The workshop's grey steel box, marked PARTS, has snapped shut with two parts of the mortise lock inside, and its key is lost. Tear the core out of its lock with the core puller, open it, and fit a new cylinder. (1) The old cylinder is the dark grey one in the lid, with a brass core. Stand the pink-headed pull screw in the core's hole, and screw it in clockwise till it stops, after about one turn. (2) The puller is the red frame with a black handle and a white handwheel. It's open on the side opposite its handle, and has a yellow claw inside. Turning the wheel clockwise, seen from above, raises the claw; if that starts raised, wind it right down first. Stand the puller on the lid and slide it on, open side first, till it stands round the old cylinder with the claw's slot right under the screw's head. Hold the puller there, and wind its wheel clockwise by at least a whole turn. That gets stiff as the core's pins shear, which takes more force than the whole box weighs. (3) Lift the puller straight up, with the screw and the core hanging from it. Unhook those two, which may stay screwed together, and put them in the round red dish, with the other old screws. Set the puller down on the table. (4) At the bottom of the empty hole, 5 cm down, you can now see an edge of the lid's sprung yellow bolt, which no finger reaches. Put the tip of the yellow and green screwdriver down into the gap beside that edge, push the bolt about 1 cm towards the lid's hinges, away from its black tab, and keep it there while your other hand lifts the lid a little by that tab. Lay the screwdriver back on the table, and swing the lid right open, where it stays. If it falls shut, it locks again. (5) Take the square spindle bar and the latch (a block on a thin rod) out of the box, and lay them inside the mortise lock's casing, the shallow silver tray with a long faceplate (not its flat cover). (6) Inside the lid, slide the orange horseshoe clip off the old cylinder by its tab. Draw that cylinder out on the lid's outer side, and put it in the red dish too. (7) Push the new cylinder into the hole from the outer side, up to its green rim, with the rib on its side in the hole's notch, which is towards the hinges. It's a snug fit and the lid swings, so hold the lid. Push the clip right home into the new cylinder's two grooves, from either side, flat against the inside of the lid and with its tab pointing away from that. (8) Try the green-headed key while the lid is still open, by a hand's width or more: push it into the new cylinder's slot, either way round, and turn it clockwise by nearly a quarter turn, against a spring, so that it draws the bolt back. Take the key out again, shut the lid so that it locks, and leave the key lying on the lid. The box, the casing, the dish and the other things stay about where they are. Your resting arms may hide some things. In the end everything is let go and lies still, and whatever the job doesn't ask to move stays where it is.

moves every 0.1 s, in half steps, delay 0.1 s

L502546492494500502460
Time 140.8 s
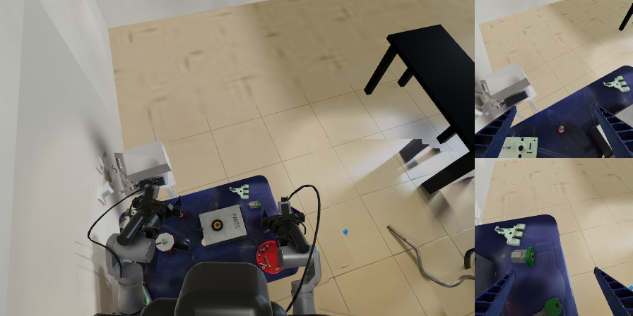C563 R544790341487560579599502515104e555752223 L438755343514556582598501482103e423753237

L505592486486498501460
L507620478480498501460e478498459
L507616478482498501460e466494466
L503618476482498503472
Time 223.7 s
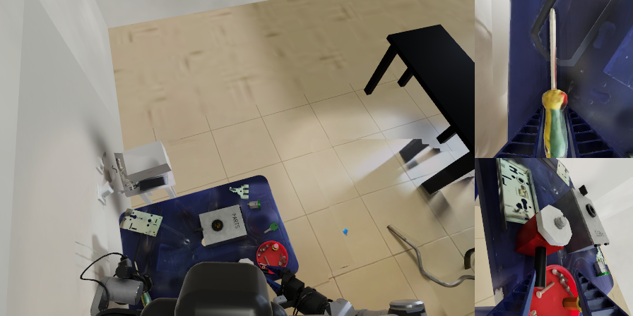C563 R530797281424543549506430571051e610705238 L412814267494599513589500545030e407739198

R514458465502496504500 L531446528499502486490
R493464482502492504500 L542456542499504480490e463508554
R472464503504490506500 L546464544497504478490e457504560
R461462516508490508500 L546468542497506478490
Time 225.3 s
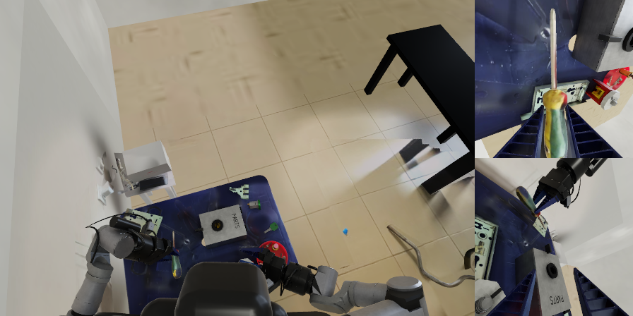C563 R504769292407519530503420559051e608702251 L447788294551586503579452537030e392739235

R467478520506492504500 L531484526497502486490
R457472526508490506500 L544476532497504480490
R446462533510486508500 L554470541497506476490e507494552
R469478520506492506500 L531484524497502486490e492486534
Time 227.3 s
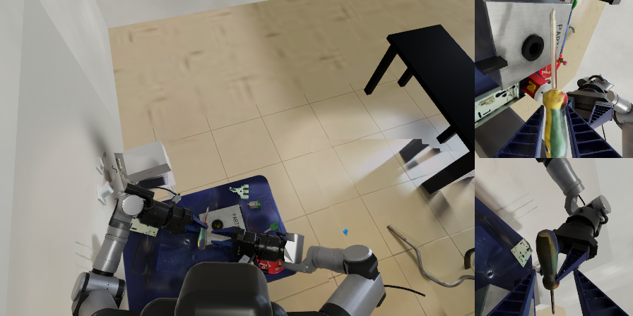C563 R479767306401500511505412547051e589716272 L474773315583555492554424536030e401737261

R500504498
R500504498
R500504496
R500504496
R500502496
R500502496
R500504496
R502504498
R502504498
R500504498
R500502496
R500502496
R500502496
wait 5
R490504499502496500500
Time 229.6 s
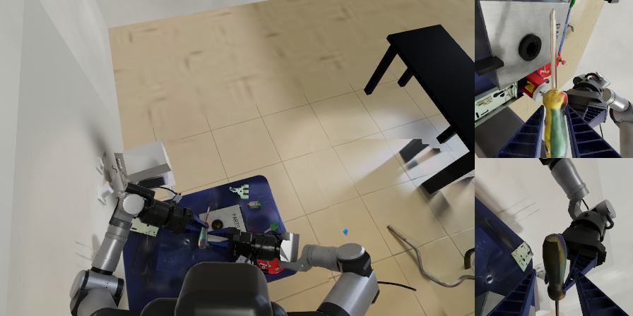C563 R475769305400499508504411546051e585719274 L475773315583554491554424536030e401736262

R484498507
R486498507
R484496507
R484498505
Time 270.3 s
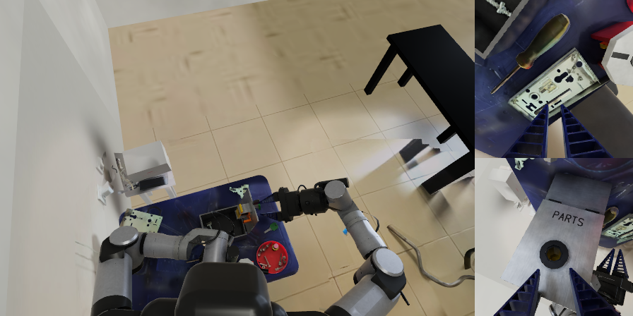C563 R523766333417556507517537409040e596707271 L484795282498600498591501458018e422723287

L511476523500462502500e509466524
L509476528502462504500
L511478525500460502500
L513476525498460502500
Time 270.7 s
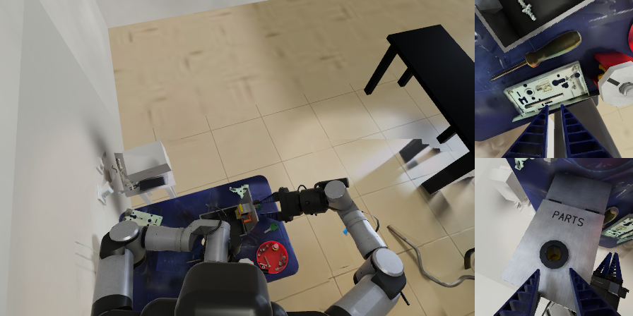C563 R523766333417556507517537409040e596707271 L486791287497600497599502485018e424719290

L506480532500462504500e509466518
L504486544502462504500e509460522
L492498572504464508500
L486508585503464510500
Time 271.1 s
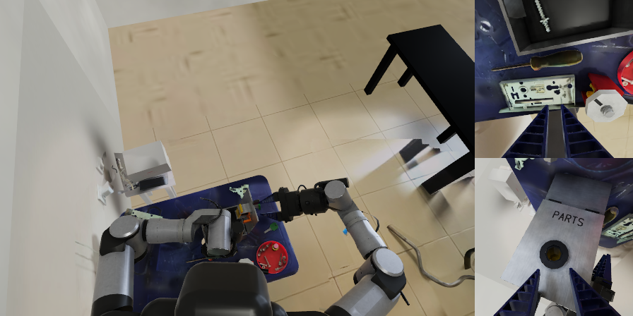C563 R523766333417556507517537409040e596707271 L487788294495600495599505513018e426714293

L483516601505464512500
L481522607505466512500
L482544581503472510500
L485564553504480508500
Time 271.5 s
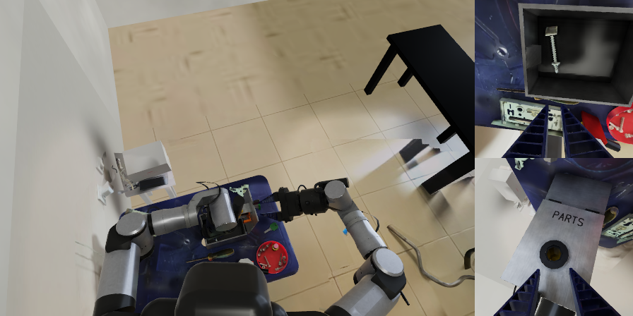C563 R523766333417556507517537409040e596707271 L484792314489599497592512536018e431713294

L489580513500490504500
L490582492
L493564486
L497542490
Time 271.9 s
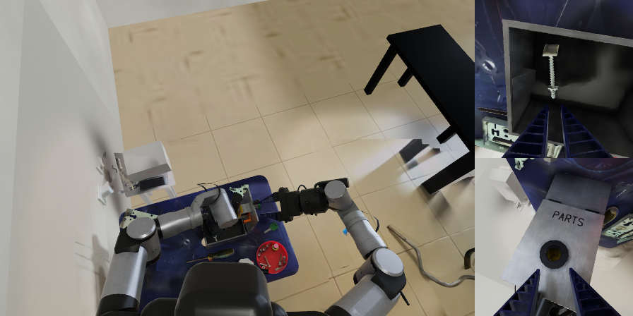C563 R523766333417556507517537409040e596707271 L482807317487599496590513542018e436718292

L498518496
L498506496
hold
hold
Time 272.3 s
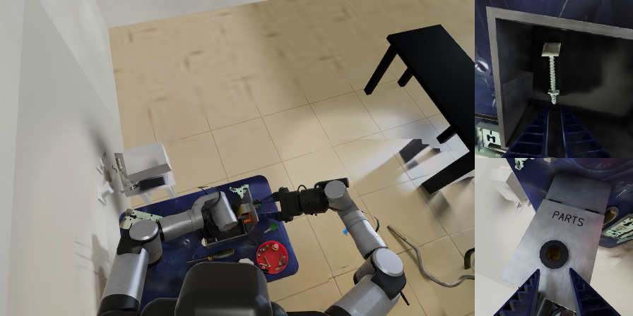C563 R523766333417556507517537409040e596707271 L482811316487599496589514543018e436720291

L498506500
L496510500
L496512498
L498512498500498502500
L498512498
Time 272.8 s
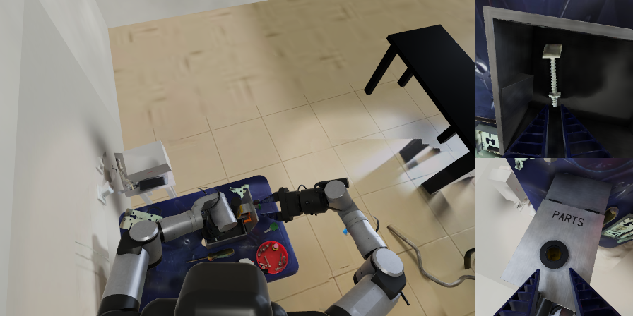C563 R523766333417556507517537409040e596707271 L481812316486599496589514543018e437720290

L498512500
L496510500
L498510498
L498510498
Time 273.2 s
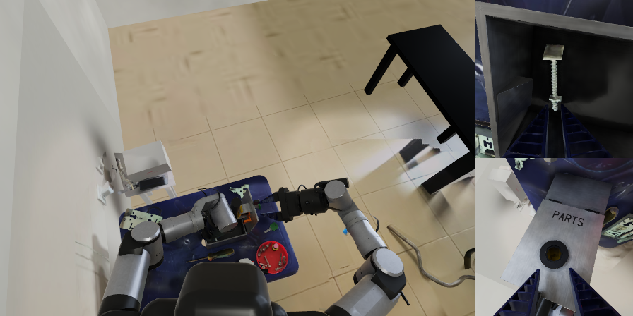C563 R523766333417556507517537409040e596707271 L481814316486599496589514544018e437721290

L498510498
L498508500
L500508500
L500506500
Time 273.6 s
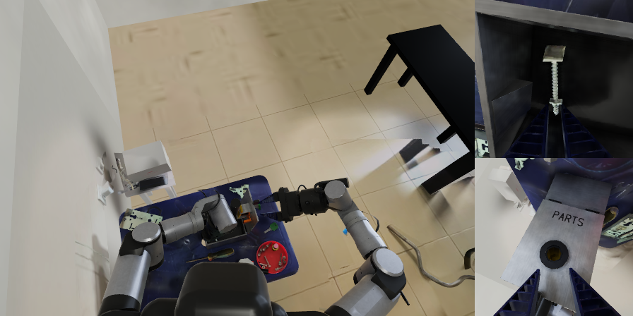C563 R523766333417556507517537409040e596707271 L480816316486599496589515543018e438722289

L500500500
hold
L500498500
hold
L500500500500500500482
L500500498500498500482
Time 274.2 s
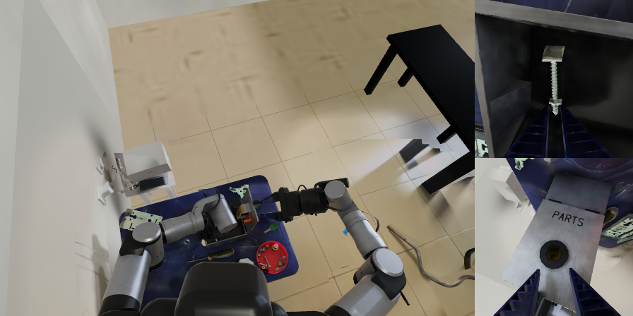C563 R523766333417556507517537409040e596707271 L481816316486599496589514543012e438722289

L500500498500498500493
L498500500500500500495
L498500500500500500495
L498500500500500500495
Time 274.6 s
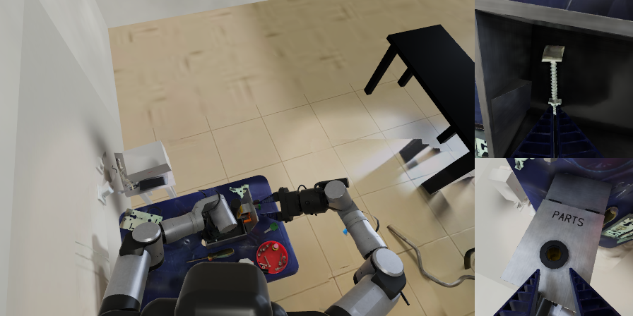C563 R523766333417556507517537409040e596707271 L481816316486599496589514544006e438722289

L502490500
L504480502
L508458506
L510440508
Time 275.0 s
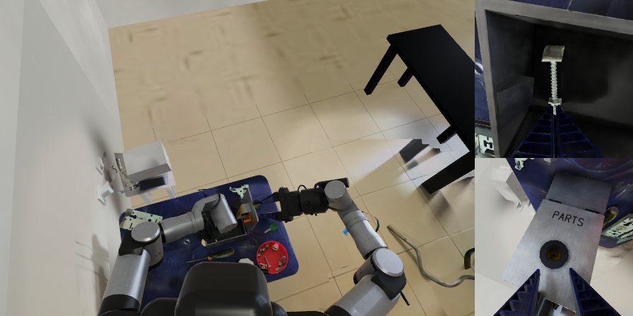C563 R523766333417556507517537409040e596707271 L481814316486599496589515544006e437721290

L509416510
L510402508500504498495
L506420498502514498495
L503446486502524498495
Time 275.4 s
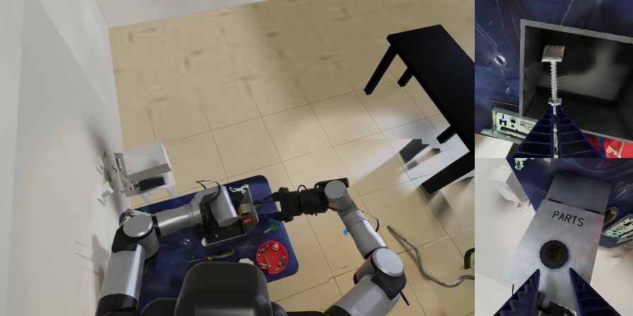C563 R523766333417556507517537409040e596707271 L482797317486599496590515542006e434714293

L497470472500532496495
L494482470500536496495
L490490463500538498495
L490492461500540498495e476480505
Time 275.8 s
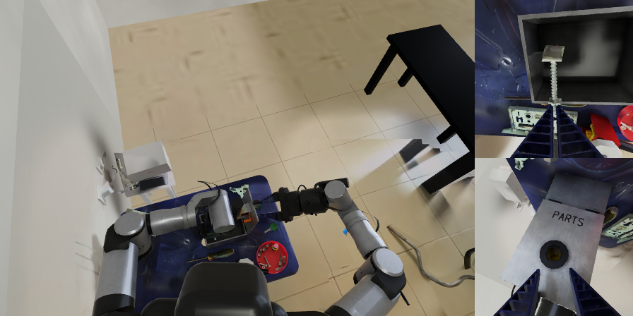C563 R523766333417556507517537409040e596707271 L481791312488599500597512520006e428711295

L490492463500540498495e478476507
L492488466500538498495
L492488464500538498495
L492490464500540498495
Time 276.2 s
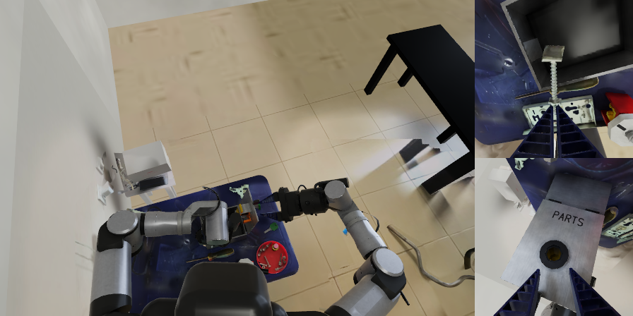C563 R523766333417556507517537409040e596707271 L479790304489599503599511493006e424708295

L492494468500540498495
L492496468500538496495
L492502468500538496495
L492506468498538498495
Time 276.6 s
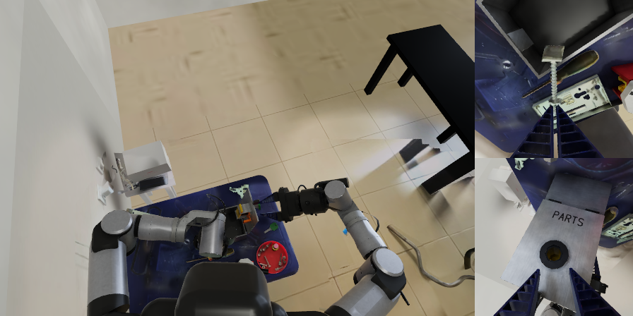C563 R523766333417556507517537409040e596707271 L478789297493600505593509465006e420707295

L490512467498538498495
L490516469498538498495
L490522469498538498495
L489524471498538498495
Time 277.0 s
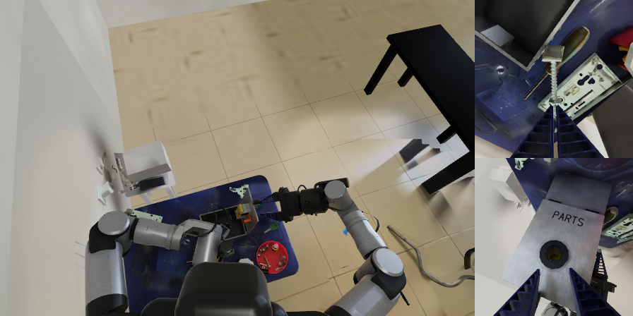C563 R523766333417556507517537409040e596707271 L476791290496600506580507440006e417707294

L487528471496538498495
L489532473496536498495
L489534473496536500495
L489534471496538500495
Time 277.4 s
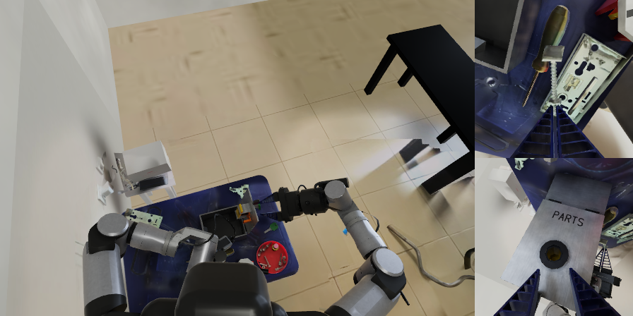C563 R523766333417556507517537409040e596707271 L474797285499600505561504421006e415709293

L489534473498538498495
L489534471496538498495
L487534471496536498495
L489534475498536498495
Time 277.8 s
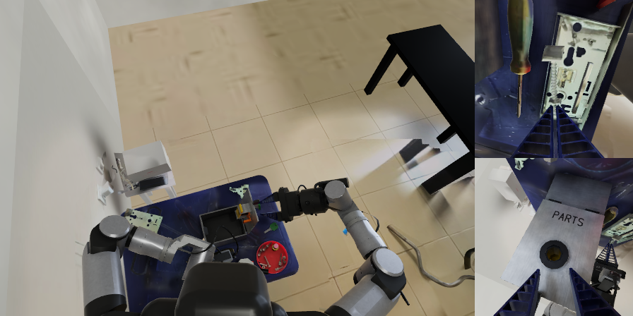C563 R523766333417556507517537409040e596707271 L472804280502600503536502407006e414711291

L491534480498526500495
L495530486498516500495e497524488
L496526492498510500495e495522488
L498520496
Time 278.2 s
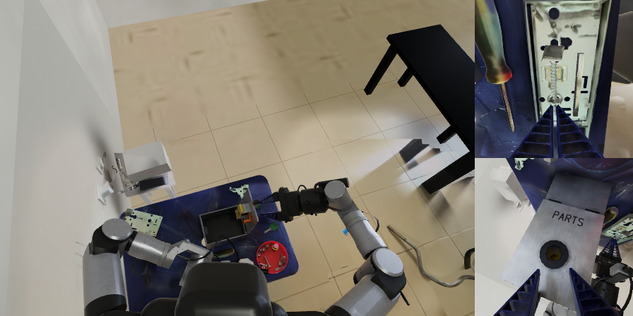C563 R523766333417556507517537409040e596707271 L470810276503600501519500402006e414714290

L502516500
L500516500
L500514500
L500514500
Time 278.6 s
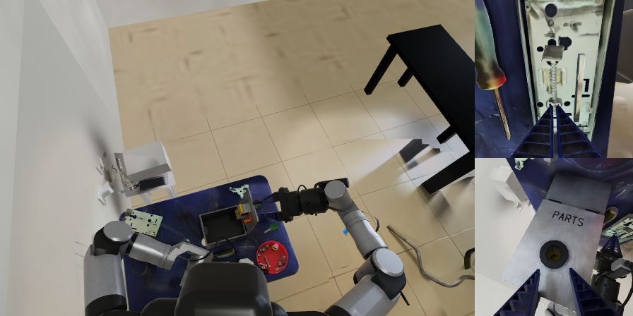C563 R523766333417556507517537409040e596707271 L470814276503600501519500402006e414716289

L500512500
L500512500
L500508500
hold
